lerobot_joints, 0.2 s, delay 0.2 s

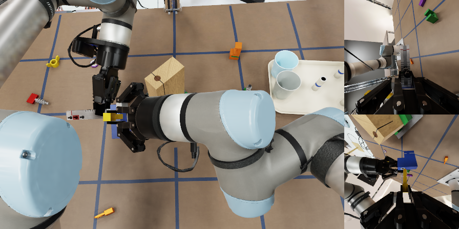R joints 115 -91 122 -166 -55 118, 390 117 324, 30 75 -59, -90 2 -44, 18. L joints -100 -131 -59 -141 94 -90, 454 176 221, -85 23 -47, 46 -9 -88, 27. Camera 170 -22 809, 41 3 -91, -2 -100 -4
{"right_j1.pos": 114.8, "right_j2.pos": -91.3, "right_j3.pos": 122.1, "right_j4.pos": -166.5, "right_j5.pos": -55.5, "right_j6.pos": 118.2, "right_grip.pos": 21, "left_j1.pos": -99.9, "left_j2.pos": -131.5, "left_j3.pos": -58.8, "left_j4.pos": -141.1, "left_j5.pos": 94.1, "left_j6.pos": -90.3, "left_grip.pos": 31}

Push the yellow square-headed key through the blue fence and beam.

{"right_j1.pos": 115.5, "right_j2.pos": -87.1, "right_j3.pos": 121.5, "right_j4.pos": -173.1, "right_j5.pos": -53.3, "right_j6.pos": 117.3, "right_grip.pos": 0, "left_j1.pos": -99.9, "left_j2.pos": -131.5, "left_j3.pos": -58.8, "left_j4.pos": -141.1, "left_j5.pos": 94.1, "left_j6.pos": -90.3, "left_grip.pos": 0}
